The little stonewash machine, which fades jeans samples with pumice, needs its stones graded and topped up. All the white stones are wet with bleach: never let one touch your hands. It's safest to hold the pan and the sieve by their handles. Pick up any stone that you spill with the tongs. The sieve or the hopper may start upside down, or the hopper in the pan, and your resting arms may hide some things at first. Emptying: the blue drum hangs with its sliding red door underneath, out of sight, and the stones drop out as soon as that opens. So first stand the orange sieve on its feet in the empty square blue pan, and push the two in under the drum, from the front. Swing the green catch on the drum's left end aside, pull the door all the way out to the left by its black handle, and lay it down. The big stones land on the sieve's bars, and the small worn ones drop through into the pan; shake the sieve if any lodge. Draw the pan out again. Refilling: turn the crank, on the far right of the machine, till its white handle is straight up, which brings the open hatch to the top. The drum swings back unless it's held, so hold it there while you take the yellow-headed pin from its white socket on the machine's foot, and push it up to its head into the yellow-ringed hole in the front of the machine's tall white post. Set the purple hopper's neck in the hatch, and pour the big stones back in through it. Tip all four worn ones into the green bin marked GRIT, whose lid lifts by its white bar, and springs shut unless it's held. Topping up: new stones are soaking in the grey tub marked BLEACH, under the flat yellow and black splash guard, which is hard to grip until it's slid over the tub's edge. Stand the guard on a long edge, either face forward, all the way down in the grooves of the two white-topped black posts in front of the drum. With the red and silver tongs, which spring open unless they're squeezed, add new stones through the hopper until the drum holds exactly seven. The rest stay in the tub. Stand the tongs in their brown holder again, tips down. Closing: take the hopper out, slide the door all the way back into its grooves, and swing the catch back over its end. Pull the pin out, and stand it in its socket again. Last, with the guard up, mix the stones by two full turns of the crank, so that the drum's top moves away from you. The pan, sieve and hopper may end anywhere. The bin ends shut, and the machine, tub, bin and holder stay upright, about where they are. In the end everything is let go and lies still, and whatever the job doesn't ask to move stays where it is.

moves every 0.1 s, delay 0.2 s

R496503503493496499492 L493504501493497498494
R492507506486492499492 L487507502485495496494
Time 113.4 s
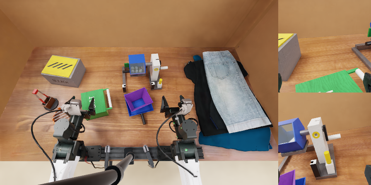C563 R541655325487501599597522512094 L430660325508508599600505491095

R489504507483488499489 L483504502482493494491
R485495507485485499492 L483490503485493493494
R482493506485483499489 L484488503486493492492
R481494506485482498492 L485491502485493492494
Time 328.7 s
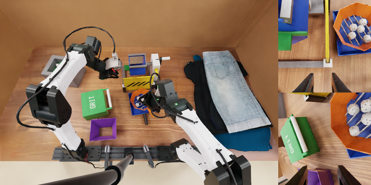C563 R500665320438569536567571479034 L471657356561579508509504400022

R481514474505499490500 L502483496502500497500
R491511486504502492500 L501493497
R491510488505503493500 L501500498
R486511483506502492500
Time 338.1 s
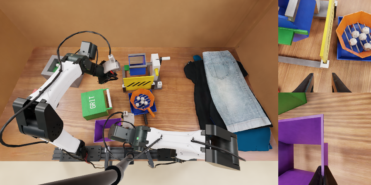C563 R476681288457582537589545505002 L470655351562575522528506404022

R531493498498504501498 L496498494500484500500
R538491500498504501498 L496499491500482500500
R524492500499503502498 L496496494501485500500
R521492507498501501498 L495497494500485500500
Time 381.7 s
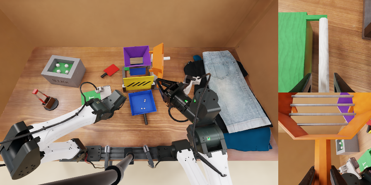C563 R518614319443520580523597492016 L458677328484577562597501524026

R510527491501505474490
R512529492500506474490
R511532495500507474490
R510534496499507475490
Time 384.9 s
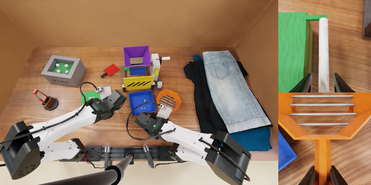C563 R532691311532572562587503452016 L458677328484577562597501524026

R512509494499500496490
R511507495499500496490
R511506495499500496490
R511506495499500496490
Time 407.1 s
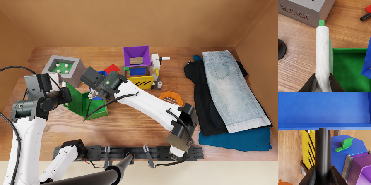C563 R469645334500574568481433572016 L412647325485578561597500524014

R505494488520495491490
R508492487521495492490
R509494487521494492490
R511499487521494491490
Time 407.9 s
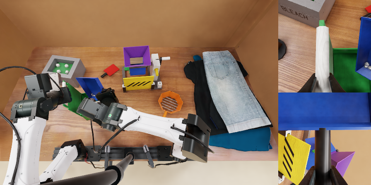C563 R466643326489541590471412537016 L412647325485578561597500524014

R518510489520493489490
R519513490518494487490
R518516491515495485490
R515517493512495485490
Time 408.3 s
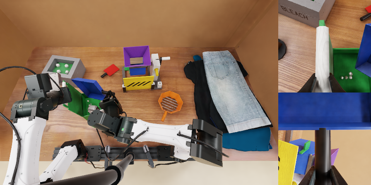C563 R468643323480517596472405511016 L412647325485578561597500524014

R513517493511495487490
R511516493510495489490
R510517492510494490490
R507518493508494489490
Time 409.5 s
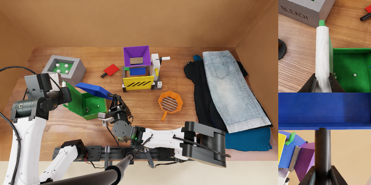C563 R473644321475500597465407491016 L412647325485578561597500524014

R497516497499496496490
R497516497499497496490
R498517497498497495490
R498517497498497495490
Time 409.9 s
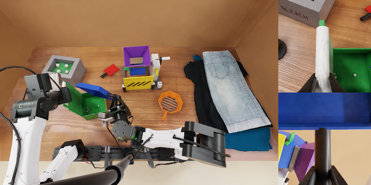C563 R473644321475500597465407491016 L412647325485578561597500524014

R498515497498497496490
R498514497499497497490
R498513497499497497490
R498514497499497497490
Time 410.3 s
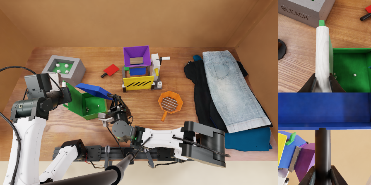C563 R473645321475500597464407491016 L412647325485578561597500524014

R498514497499497497490
R498514497499497497490
R498515497499497496490
R498515497498497496490
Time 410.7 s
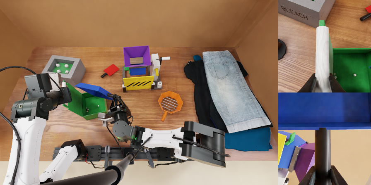C563 R473644321475500597464407491016 L412647325485578561597500524014

R498515497498497496490
R498515497499497496490
R498513497499497497490
R498514497499497497490
R498515497499497497490
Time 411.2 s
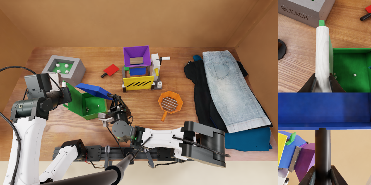C563 R473645321475500597464407491016 L412647325485578561597500524014

R498515497499497496490
R498515497498497496490
R498516497498497496490
R498515497499497496490
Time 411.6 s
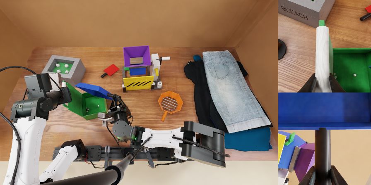C563 R473645321475500597464407491016 L412647325485578561597500524014

R498513497499497497490
R498514497499497497490
R498514497499497496490
R498515497498497496490
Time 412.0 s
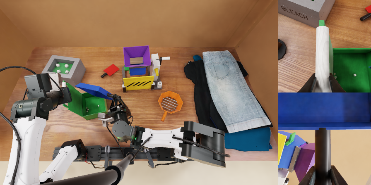C563 R473645321475500597464407491016 L412647325485578561597500524014

R505501497498497501490
R512487498497497506490
R515478498498497511490
R519473498498497518490
R523477501497498520490
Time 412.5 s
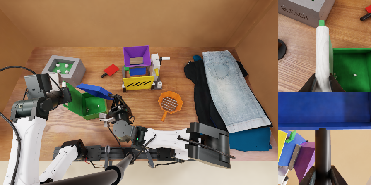C563 R476640320474500597466406492016 L412647325485578561597500524014

R519486502497498516490
R521487501495498518490
R523489501494497518490
R518491501495497516490
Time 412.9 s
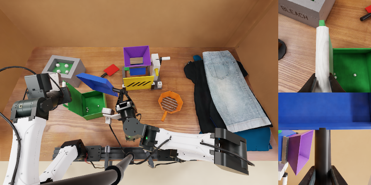C563 R484630320476498597485401494016 L412647325485578561597500524014

R518490499492497519490
R517495498488497518490
R518493496484497522490
R517489495482497526490
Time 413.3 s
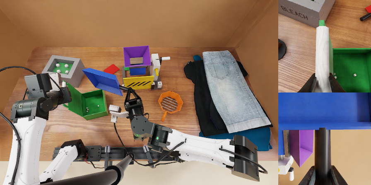C563 R492629320477503597492400501016 L412647325485578561597500524014

R512497493479497525490
R506506491477496522490
R502512489475497521490
R501516488475498521490
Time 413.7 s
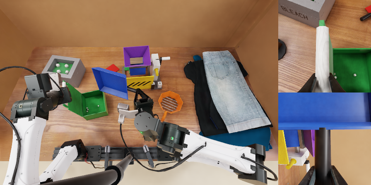C563 R499629317475520595504402521016 L412647325485578561597500524014

R500518486475500522490
R500520484475501522490
R499522481475503523490
R498523479476505523490
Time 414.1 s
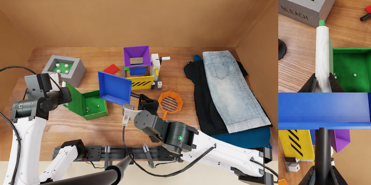C563 R502635312472539588515412544016 L412647325485578561597500524014

R498525477477507523490
R497526476478509523490
R498531478477510522490
R500539480477511520490
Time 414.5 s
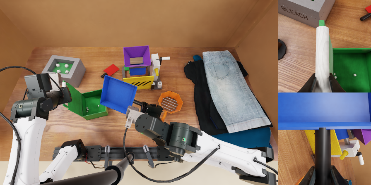C563 R503642306469552580532427560016 L412647325485578561597500524014

R503549484476511517490
R504557485475510514490
R502545489481508509490
R501544493481507508490
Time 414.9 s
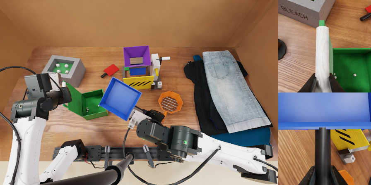C563 R504652301465561571551448569016 L412647325485578561597500524014

R502547496481507508490
R504548496482506506490
R504551495481504505490
R502552497481504506490
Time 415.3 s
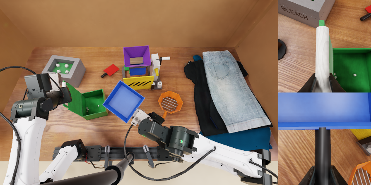C563 R505664301465568564562466571016 L412647325485578561597500524014

R503554497481503505490
R504556494480502504490 L510500503
R503557494479501504490 L520500506
R503556493479501504490 L526499507
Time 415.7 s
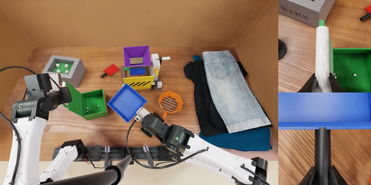C563 R506675303463573558568479570016 L412647325485578561597500524014

R503556491480500503490 L531500508
R503556489482498503490 L535502510
R503542487486497501490 L524502507
R503536485490496500490 L523504507499497500500
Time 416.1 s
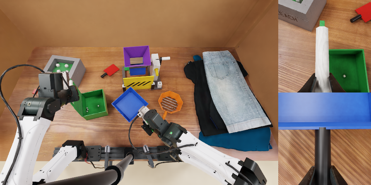C563 R507691305462579547573495568016 L425647328488577563598498522014

R501531487494496500490 L526506508500496501500
R503527488494497499490 L520505507500496501500
R506523487493498497490 L520508507501496502500
R504516489495498499490 L522511507501496502500
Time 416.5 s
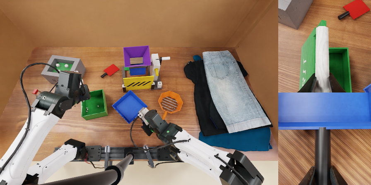C563 R506697304460580545572497569016 L434650330489578561598498520014

R503513490495498499490 L515509506501495502500
R504513490495498499490 L516512506502495502500
R504513489495498499490 L520516507502496502500
R504513490495498499490 L515512506502496502500
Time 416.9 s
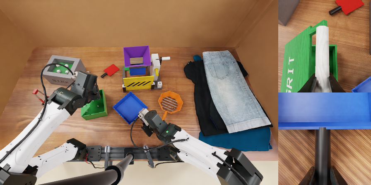C563 R506697304460580544572498569016 L441655332488579560598498521014

R504513490495498499490 L514515506502496502500
R504513490495498499490 L516519506503496501500
R505513490495498499490 L512515505502497502500
R505513490495498499490 L511518505502497502500
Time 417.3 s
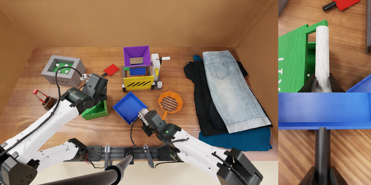C563 R506697304460580544572498569016 L449663334487579560597498522014

R504511492496498499490 L513522505503498502500
R503509493497498499490 L509517504502498502500
R503509493497499498490 L506516503502497502500
R503509493497499498490 L505516503503498502500
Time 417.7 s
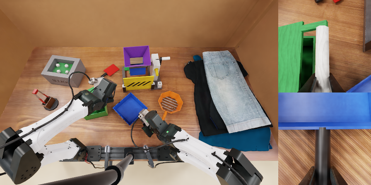C563 R506698303460581543572499570016 L453672335487579560597499523014

R503509493497499499490 L506520503503498502500
R503508494 L503510503503498502500
R503508494 L501506502503498502500
R503508494497499499490 L501506502503498501500
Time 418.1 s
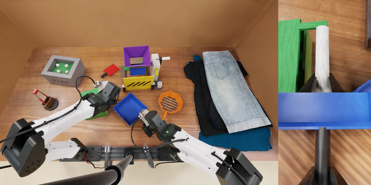C563 R507699303460581542572499570016 L455680336487579560597499523014

R503508494497499499490 L501507502503498502500
R503508493497499499490 L501505502502498502500
R503508493497499499490 L501504502502498502500
R503508494497499499490 L501503502503498501500
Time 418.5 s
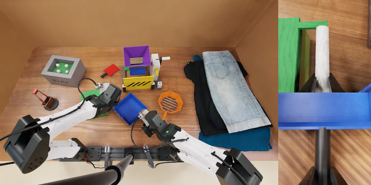C563 R507699303460581542572499570016 L456683336486579560597500523014

R503508493497499499490 L501503502503498501500
R503508493497499499490 L501503502503498501500
R503508494497499499490 L501501502503498501500
R503508494 L501500501502498501500
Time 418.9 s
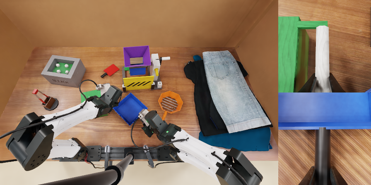C563 R507699303460581542572499570016 L456686336486579560597500523014

R503508493497499499490
R503508493497499499490
R503508494497499499490
R503508494497499499490
R503508493497499499490
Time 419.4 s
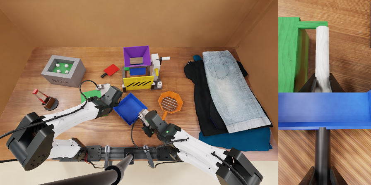C563 R507699303460581542572499570016 L456686336485578561597500523014

R503508494497499499490
R503508494497499499490
R503508493497499499490
R503508493497499499490
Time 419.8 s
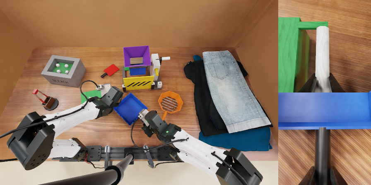C563 R507699303460581542572499570016 L456686336484577562597501524014

R503508494
R503508494497499499490
R503508493497499499490
R503508493497499499490
R503508494
R503508494497499499490
R503508493497499499490
R503508493497499499490
R503508494
R503508494
R503508494497499499490
R503508494
R503508493497499499490
R502507494
R501505496
R501504497
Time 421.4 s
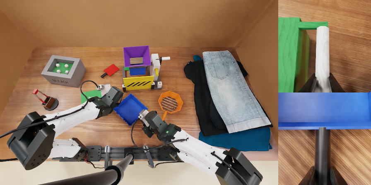C563 R507699302460582541571499570016 L456686336484577562597501524014

R501504497
R501504496499499499519 L502500501500499499514
R501504497499499499519 L502500501500499499512
R501504497499499499514 L502498501500500499506
R502504497 L502495502
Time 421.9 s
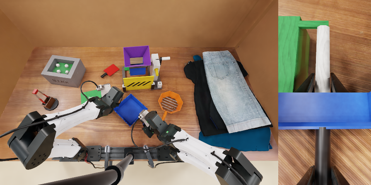C563 R507699302460582541571500570033 L456687336483578561597501525026

R502504496 L502495502
R502504496 L502495502
R504488495500499501500 L508476495503502498500
R505471493501499502500 L513457489505502496500
R509455489503499504500 L507445484508498496500
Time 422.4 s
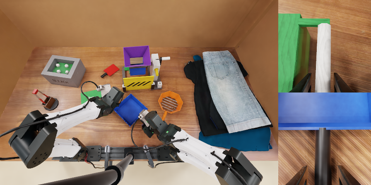C563 R508700301461583540571500570033 L455687335483578559597502525026

R510447488504499505500 L498441484511493496500
R507462492504500504500 L480459491512487500505
R500478500504500504500 L468474500513483501505
R498491501 L469483505511485502500
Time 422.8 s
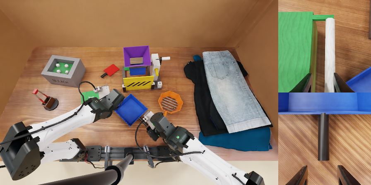C563 R513687296459581542571500570033 L454675327480577561596502529027

R499495500 L461490502509484505505
R500495500 L455494499508483507505
R500495500 L459495498507485507500
R499495500 L458494498507485507505
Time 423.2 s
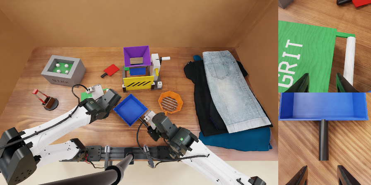C563 R512686296458580543571500570033 L444673329468570563590502544034

R499496500 L455494498508484508505
R499496500 L461494498507486507500
R500496500 L461493498508486507500
R500496501 L457493499508485507500
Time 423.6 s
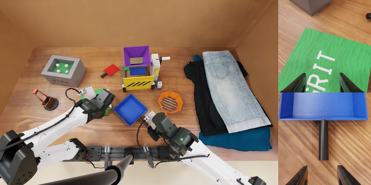C563 R512686296458580543571500570033 L432674328453564560581505558039

R500496501 L461494498507487507500
R499496500 L460494497506487508508
R499496500 L458494497506486509508
R499496500 L463494496504488509500
